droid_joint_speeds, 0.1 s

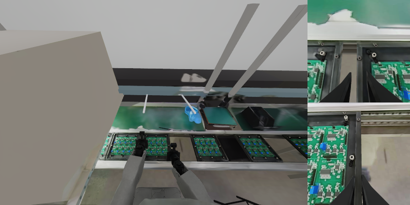R joints 21 -17 26 104 -28 -26 -31, 407 -103 -1, 72 3 -69, 1 -100 -3, 11. L joints -15 6 -13 -98 14 37 -17, 495 148 5, 70 0 -71, 0 -100 0, 26. Torso joints -202. Base. Camera 159 58 827, 72 -1 -70, 0 -100 1

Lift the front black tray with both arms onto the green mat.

[0.00, 0.00, 0.00, 0.00, 0.00, 0.00, 0.00, 1.00, 0.01, 0.00, 0.00, 0.06, 0.00, -0.05, 0.00, 0.71, 0.000, 0.000, 0.000, 0.00]
